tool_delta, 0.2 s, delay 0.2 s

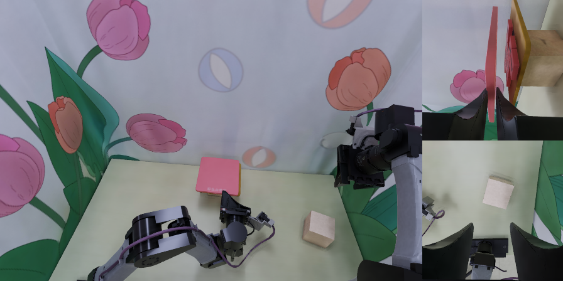R 383 511 345, 4 90 43, 99 1 -12, 49. L 61 695 417, 11 0 99, -1 100 0, 10. Camera 815, 1 71 71, 100 -1 0

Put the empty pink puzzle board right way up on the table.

R500500500500500500501 L500487500500500499490
